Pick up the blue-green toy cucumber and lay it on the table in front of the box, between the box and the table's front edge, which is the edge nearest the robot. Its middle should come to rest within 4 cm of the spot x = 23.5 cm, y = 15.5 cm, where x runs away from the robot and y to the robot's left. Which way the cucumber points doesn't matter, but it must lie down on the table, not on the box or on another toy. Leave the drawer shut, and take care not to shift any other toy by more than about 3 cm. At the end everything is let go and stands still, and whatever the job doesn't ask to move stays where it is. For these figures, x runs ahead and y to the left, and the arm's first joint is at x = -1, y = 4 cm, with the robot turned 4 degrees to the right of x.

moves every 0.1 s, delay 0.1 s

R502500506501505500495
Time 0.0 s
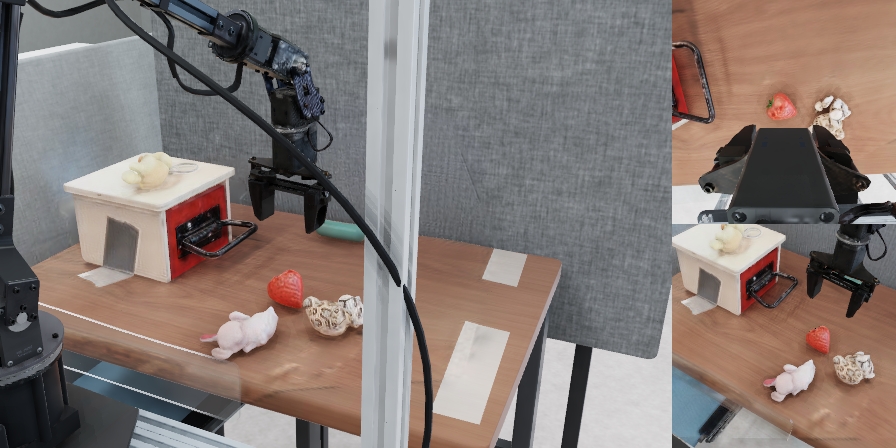C522 R487576432498600504413496549053

R502501512502510501495
R505502522503518501500
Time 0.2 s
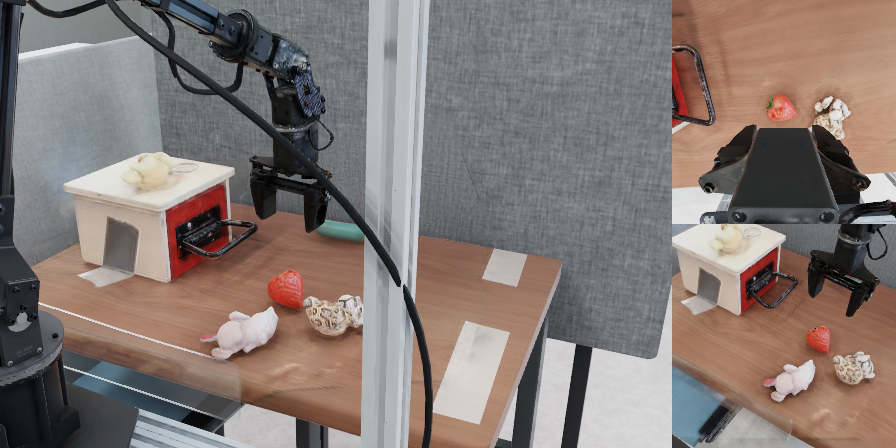C522 R487576433499600505415496552051

R507504529503524502500
R507506537505528503500
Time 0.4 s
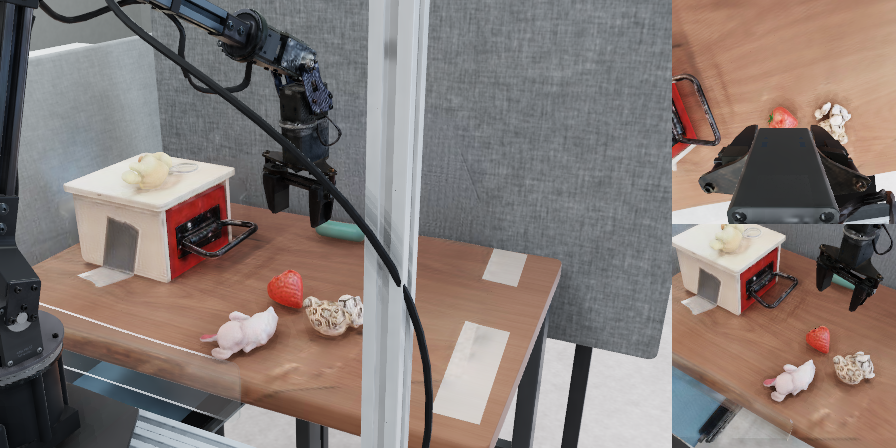C522 R490576437500600508424495565049

R507508540505531504500
R508511541505532504500
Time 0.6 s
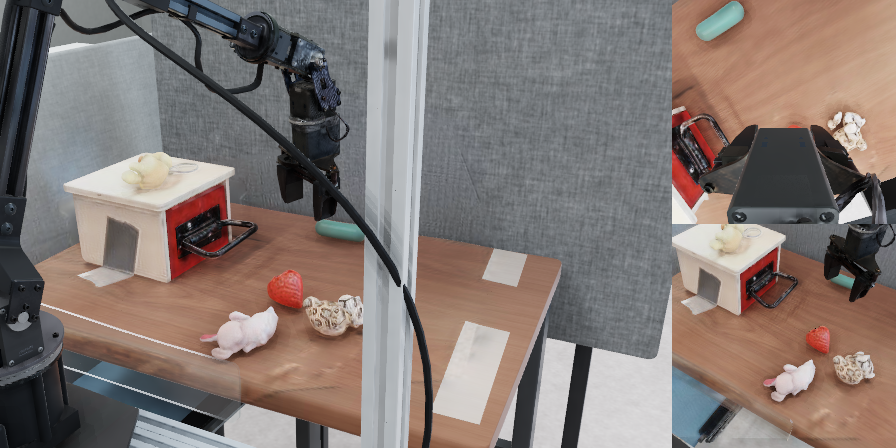C522 R492577447501599513447490584049

R507512542505532503500
R506513541505532503500
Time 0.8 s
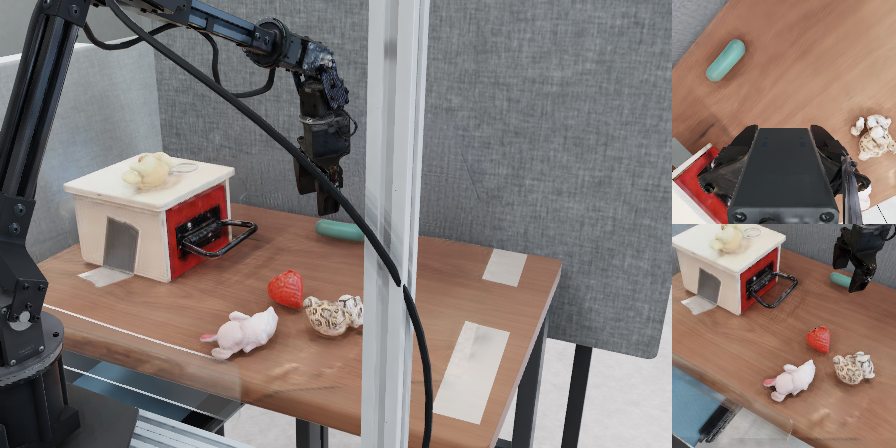C522 R494578453502599516464486592049

R507514541505532503500
R507517538505530503500
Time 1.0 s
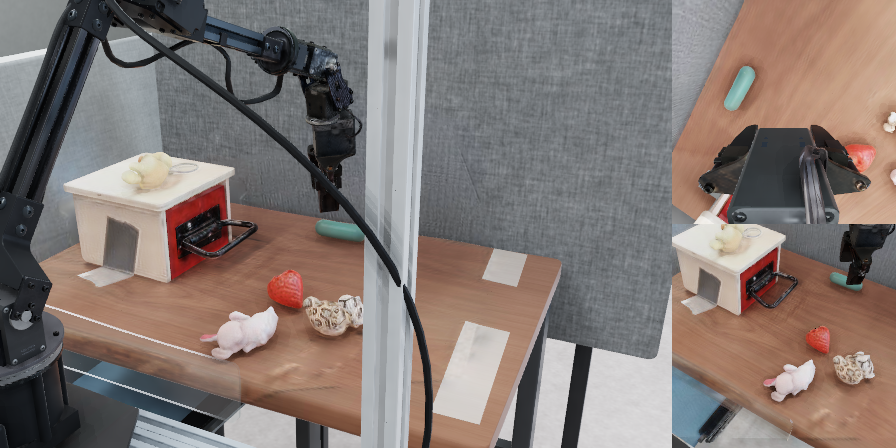C522 R496580461505598520488481597049

R507520536504529503500
R505520528503524502500
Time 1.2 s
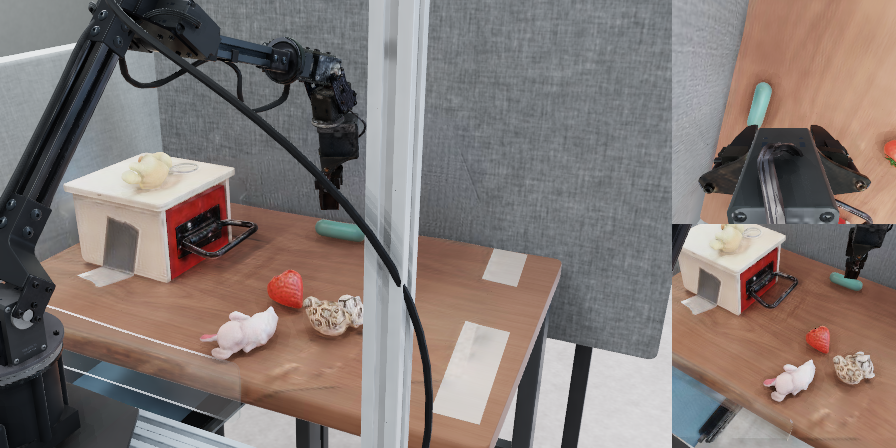C522 R498582469507597523512476596049

R504520522502520501500
R502516515501514501500
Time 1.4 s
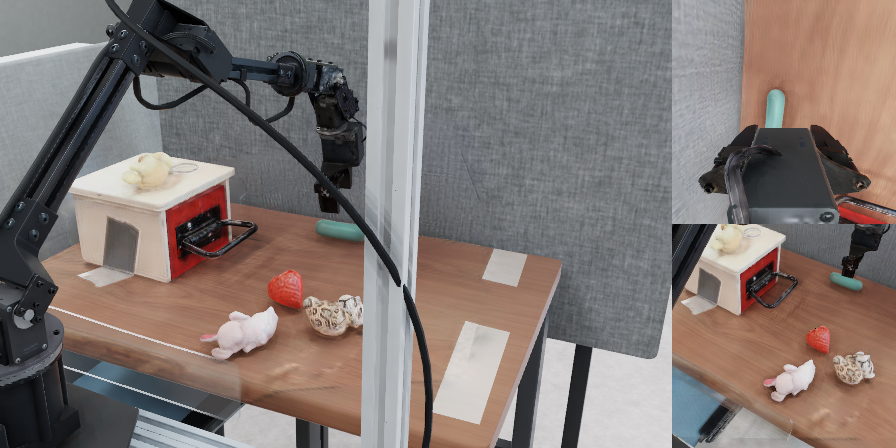C522 R499585475509597524529474592049

R502514510501510501500
R500509504500505500500
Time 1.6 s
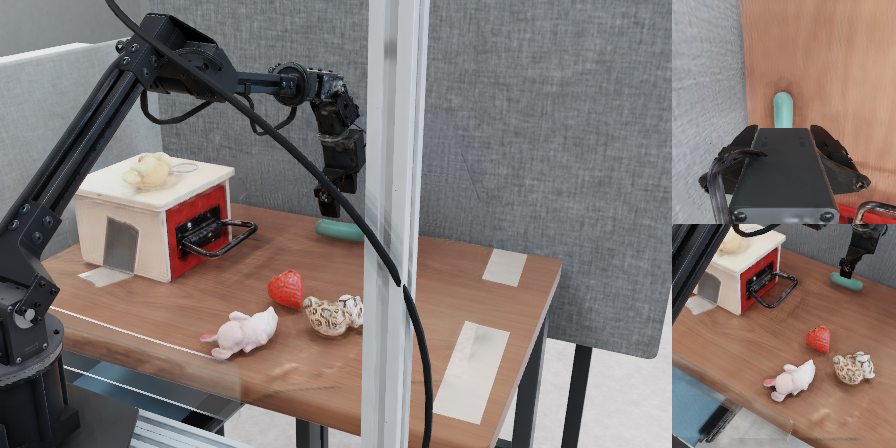C522 R500588478511596525538473588049

R499504501
hold
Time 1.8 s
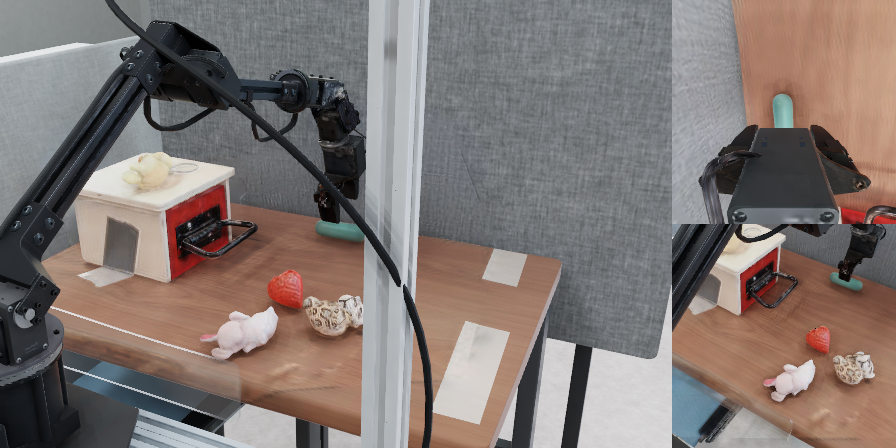C522 R500590478511596524540473588049

hold
hold
hold
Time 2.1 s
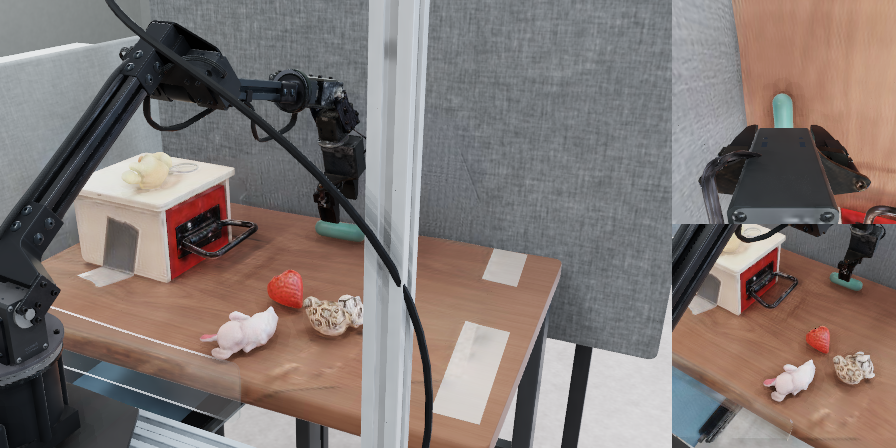C522 R500590478511596524540473588049

hold
hold
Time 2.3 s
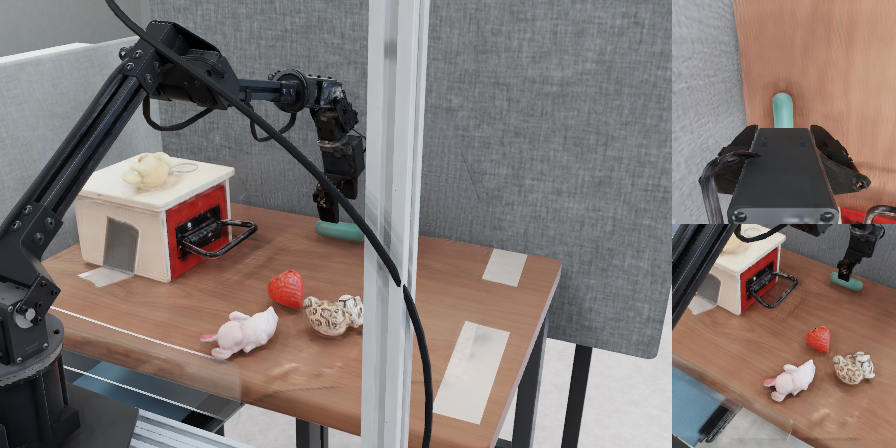C522 R500590478511596524540473588049

hold
R501506502
R502513503500499500500
R502519504500498500500
R502521503500497500500
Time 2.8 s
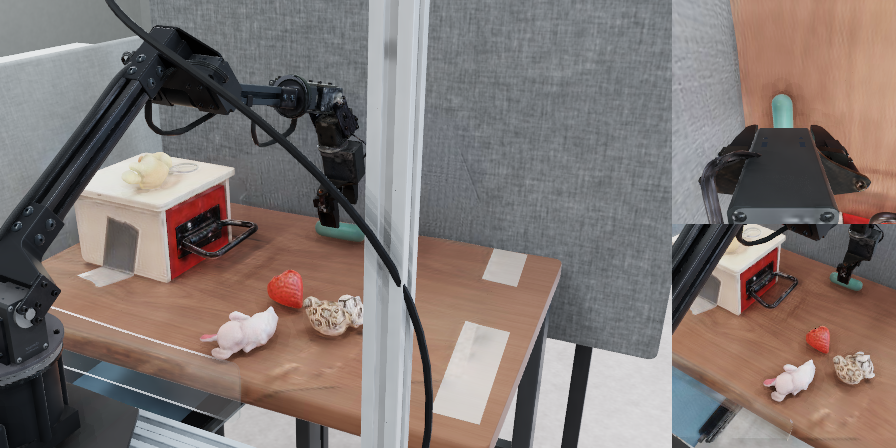C522 R500593479511596524540474588049

R502517503
R502513503
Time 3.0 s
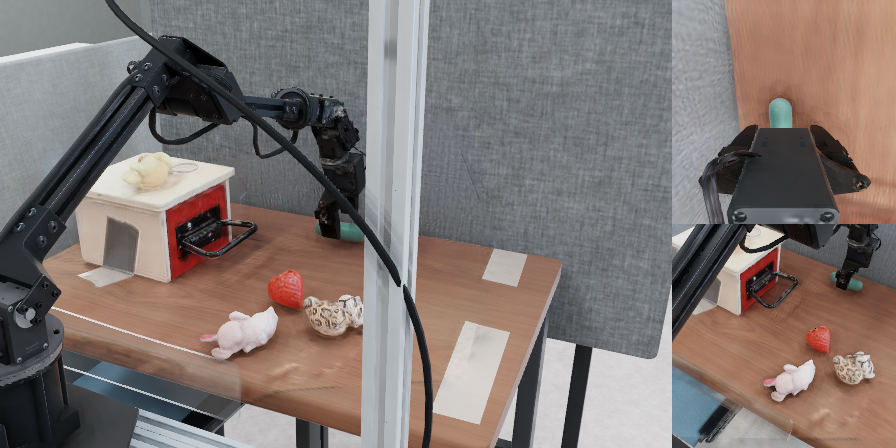C522 R500597479511597523539474588049

R502510502500499501487
R501508502501499501487
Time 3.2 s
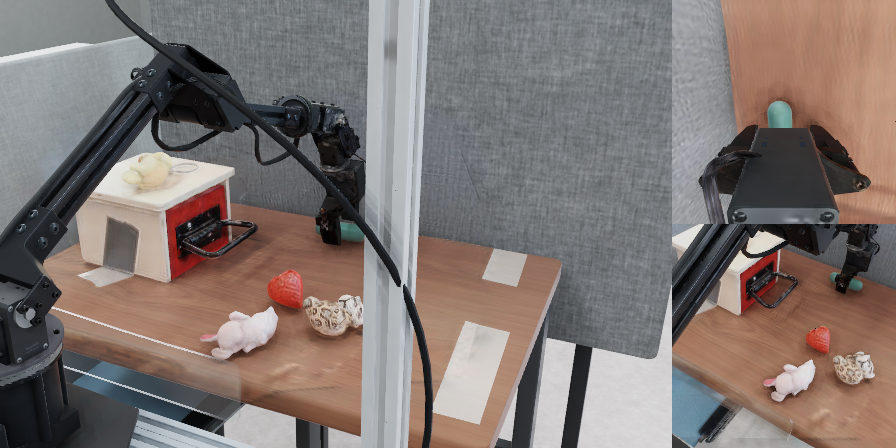C522 R501599480511597524539474588047

R500505501500500500466
R501502500500500500472
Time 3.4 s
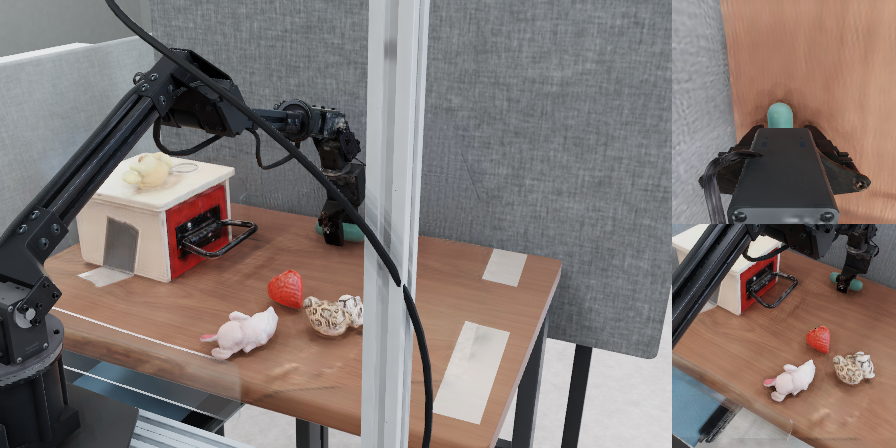C522 R501600480511597524538474589032

R500501500501500501484
R500501500501500501488
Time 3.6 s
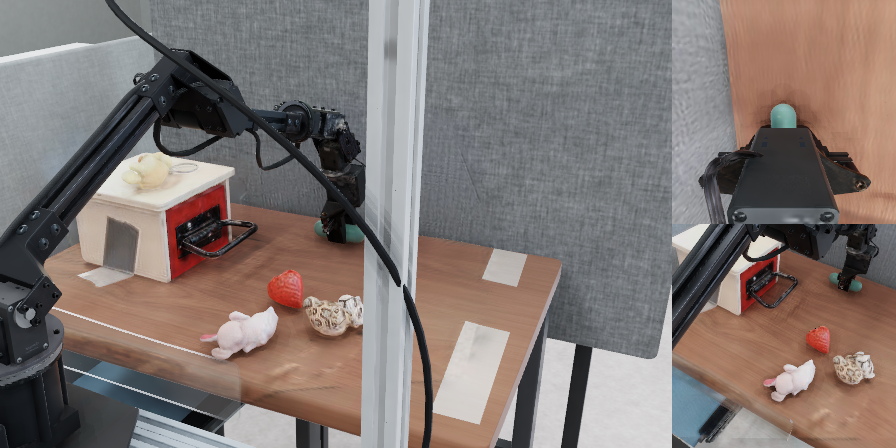C522 R501600480511596524538474589022

R501500500500500500488
R501500500500500500488
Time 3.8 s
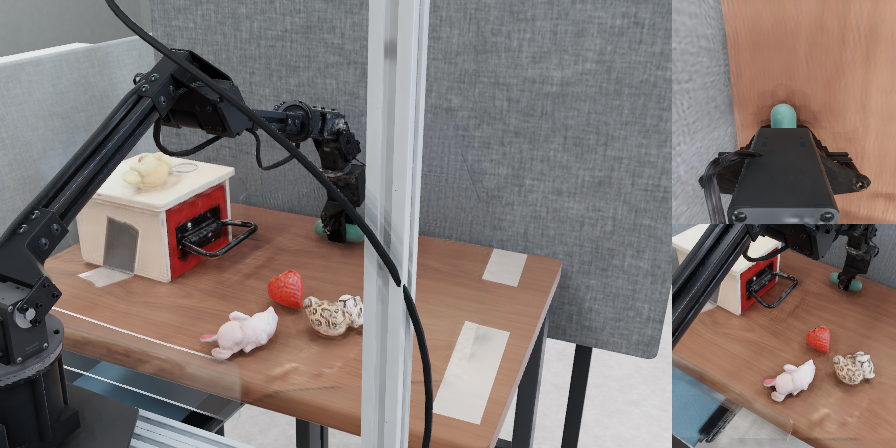C522 R501600480512596524538473588022

R500494499
R499487498
R498478494
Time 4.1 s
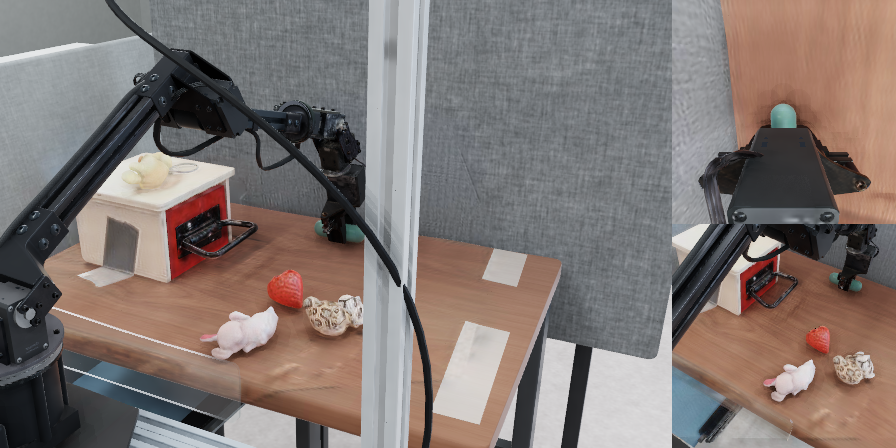C522 R501600480511596524538474588022

R497470492
R495469490
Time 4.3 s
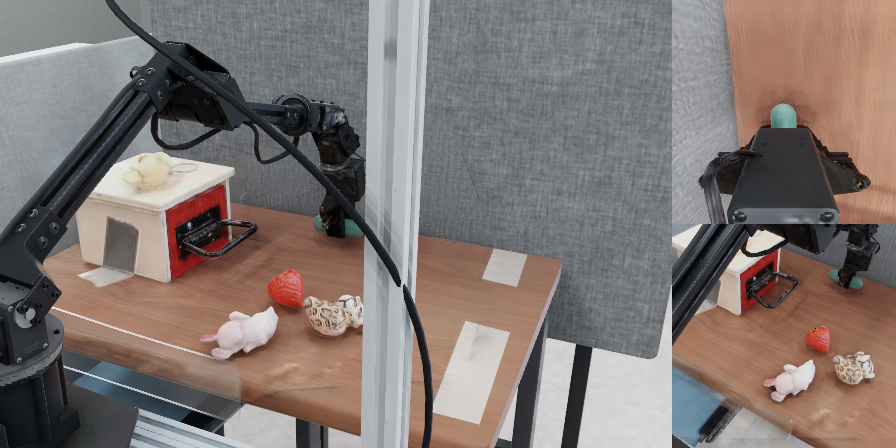C522 R500596479512596524538474588022

R494475489
R496486492
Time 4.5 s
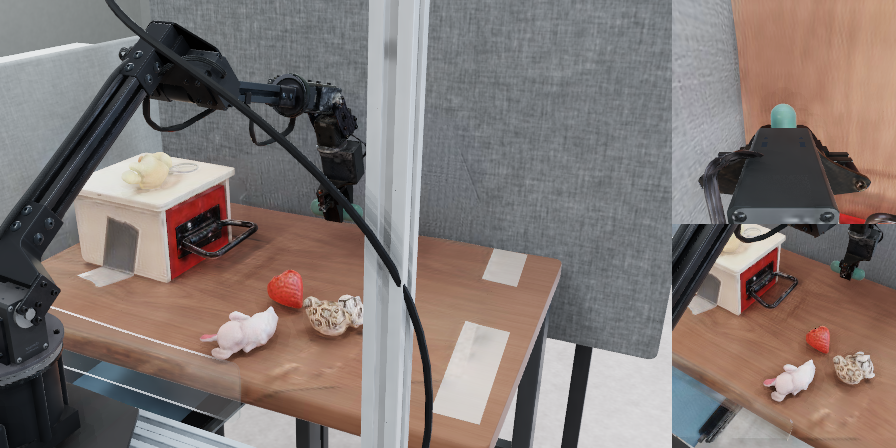C522 R499591477512596524538473588022

R499493497
R499498499
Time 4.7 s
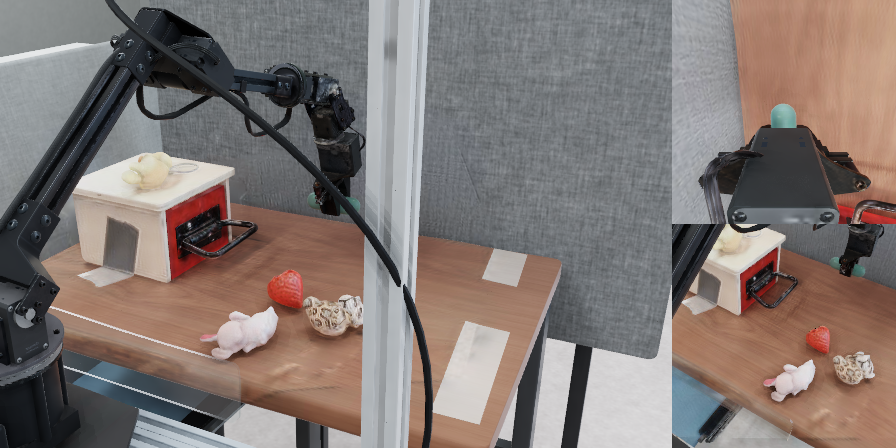C522 R499588476512596524538473588022

hold
hold
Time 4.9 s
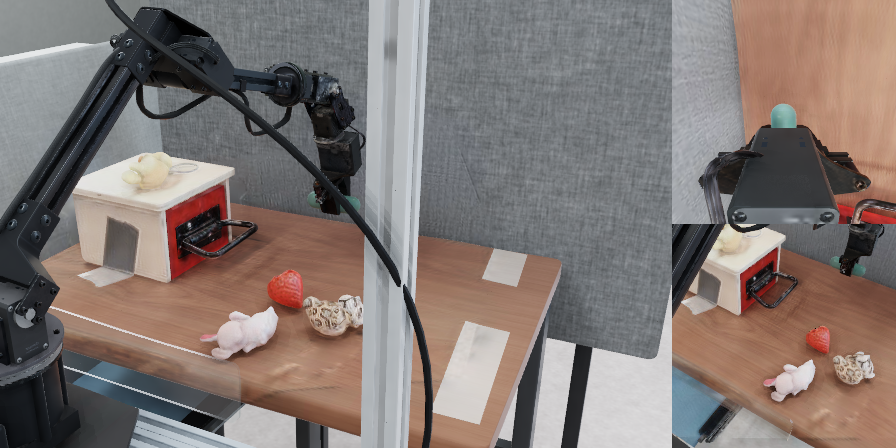C522 R499588476512596524538473588022

hold
hold
hold
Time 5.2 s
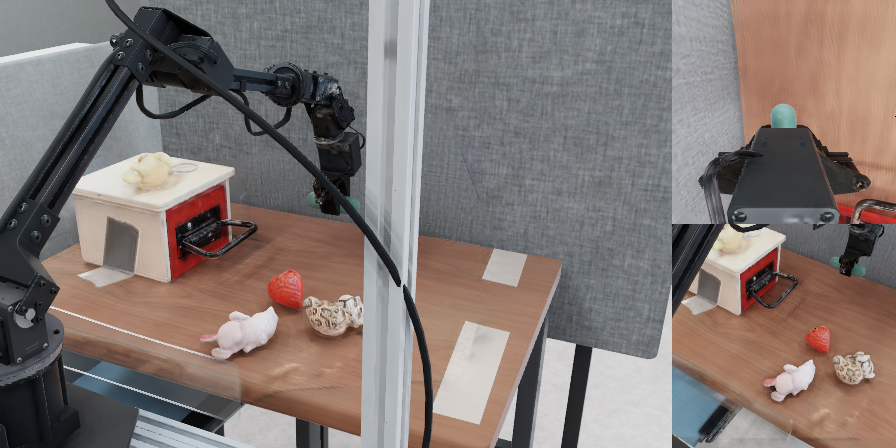C522 R499588476512596524538474588022

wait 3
R496498494
R492497488499499500490
R487493480498499501490
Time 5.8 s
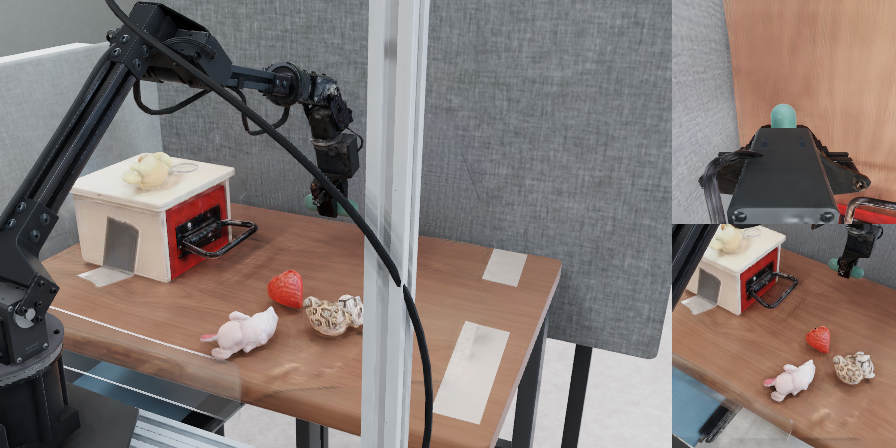C522 R497589474511597522539475589022

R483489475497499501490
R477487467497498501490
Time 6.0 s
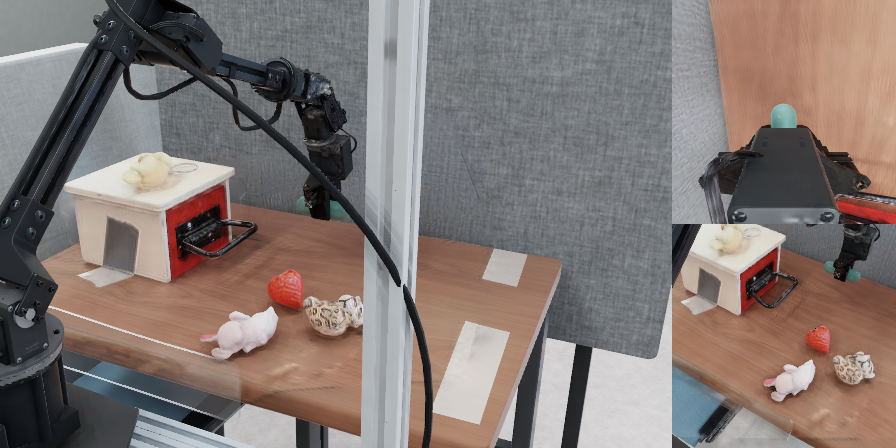C522 R495588469509598520539478590019

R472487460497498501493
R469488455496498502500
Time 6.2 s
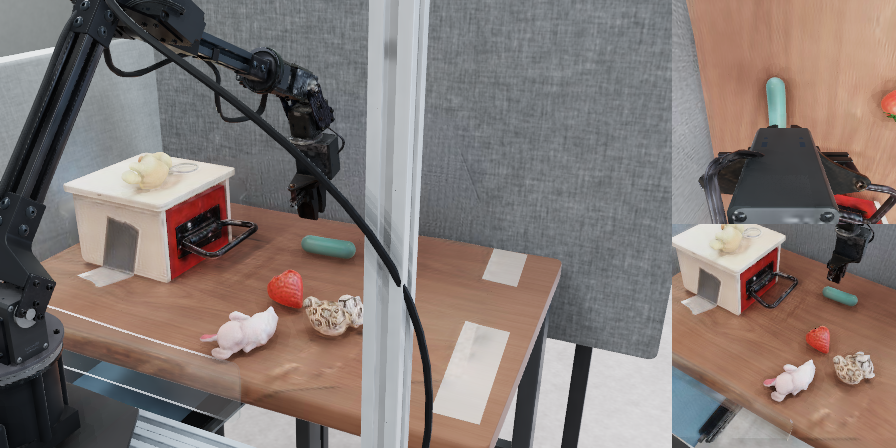C522 R490586462508598517538481590010

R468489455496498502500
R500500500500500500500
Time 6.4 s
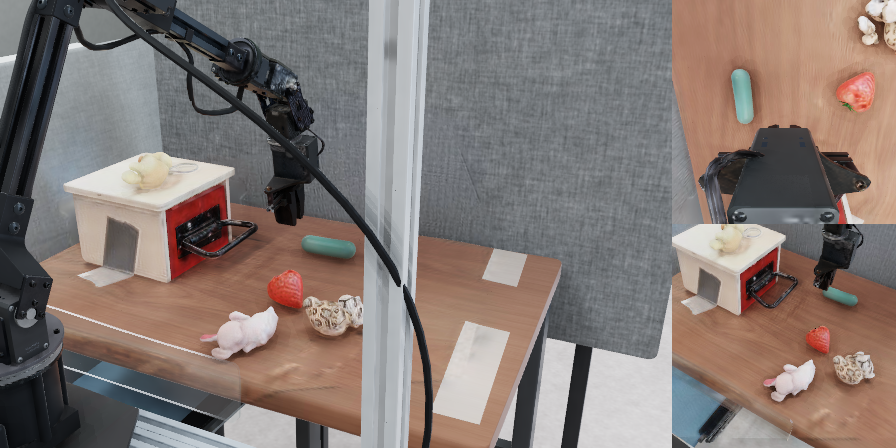C522 R483584452505599513538486591009

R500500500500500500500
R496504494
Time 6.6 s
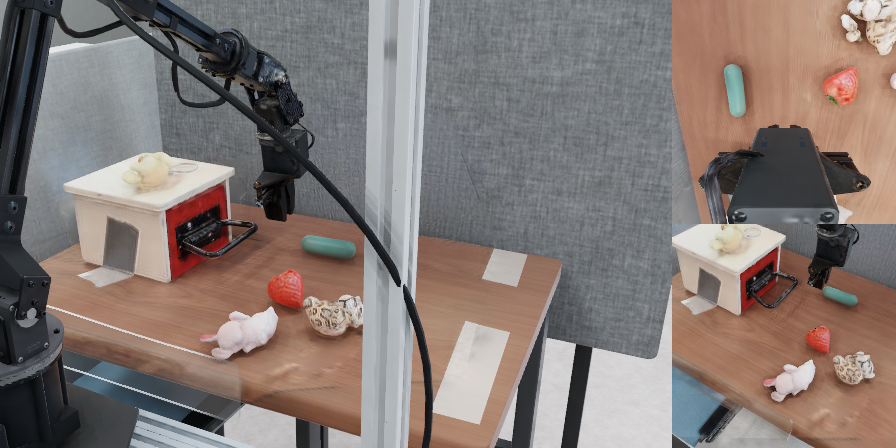C522 R483582452506599515537484591009

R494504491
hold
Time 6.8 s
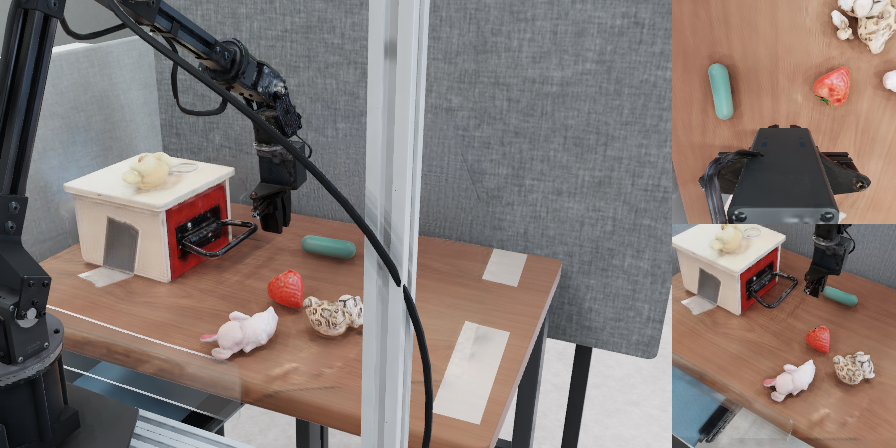C522 R481584449504599511537488592009

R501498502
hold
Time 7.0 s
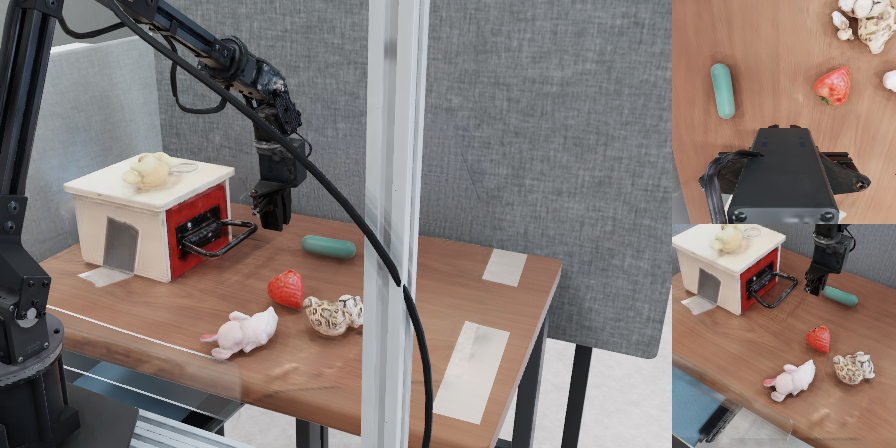C522 R481584449505599512537487592009

hold
R507502508499500500540
R513506515498500501540
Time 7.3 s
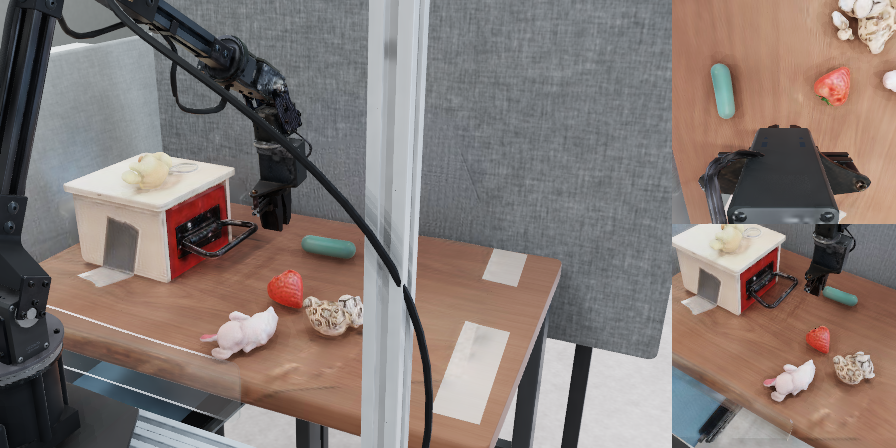C522 R482583450505599512537487592016

R521509525496500502531
R526514529493501503512
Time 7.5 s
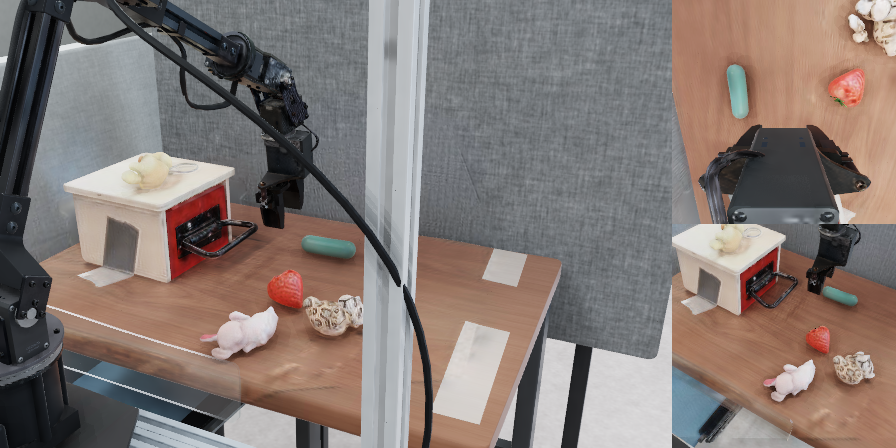C522 R484583454505599512537487592045

R528517529494501502500
R527520527494501502500
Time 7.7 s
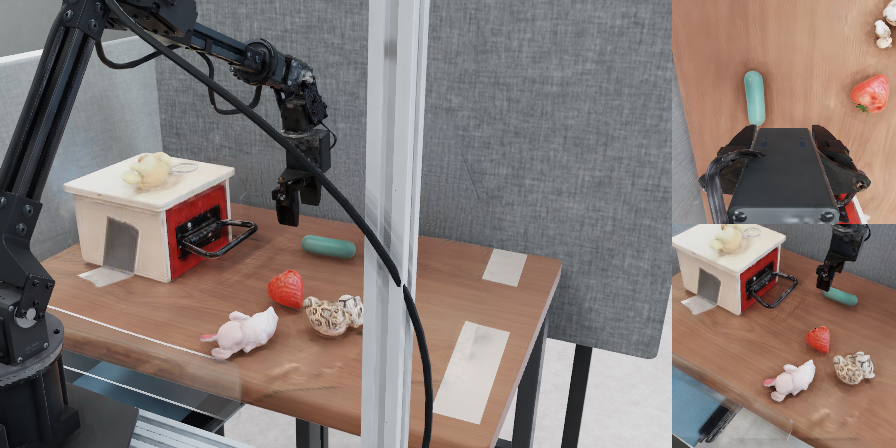C522 R490585462502600508538492592052

R519522518494500501500
R512524509495500501500
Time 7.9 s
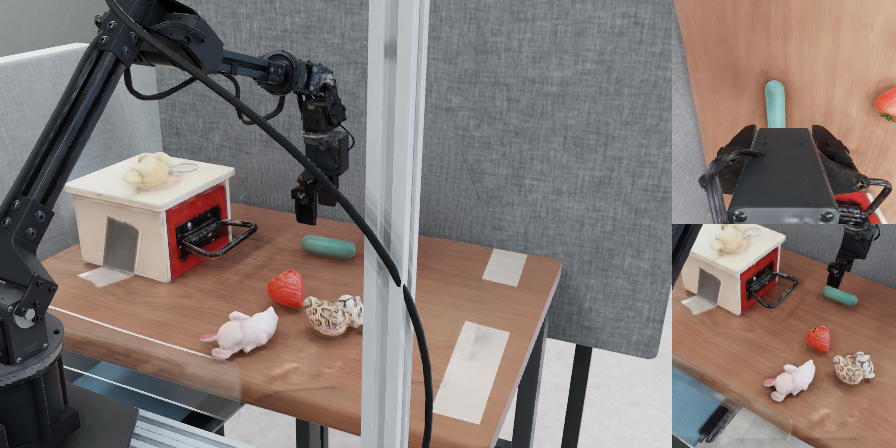C522 R494587466502600505538494592053

R505516502497500501500
R503507499
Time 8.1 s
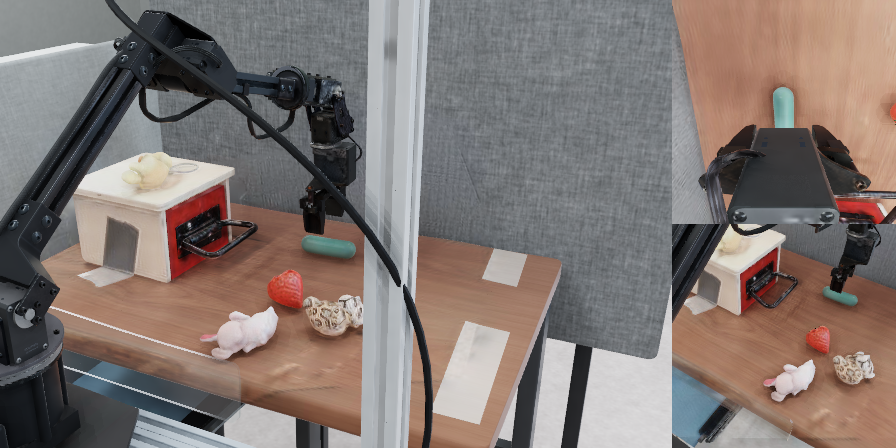C522 R495591468501600503538497592053

R502502499
R503501499
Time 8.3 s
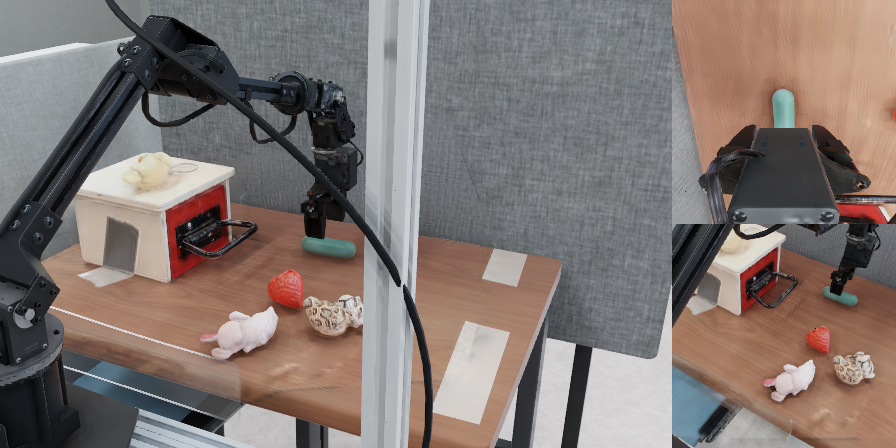C522 R495592467500600502538498592053

R502501499
R502501499
R502501499
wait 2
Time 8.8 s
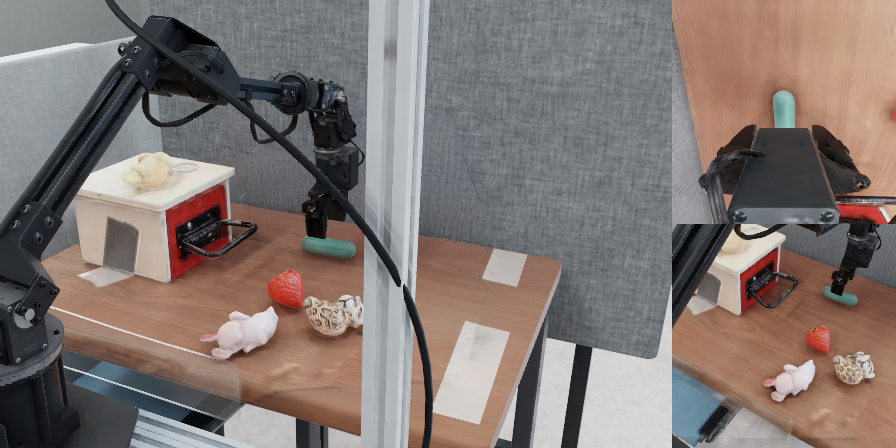C522 R496592467501600502538498592053

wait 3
R500506501
R501513501
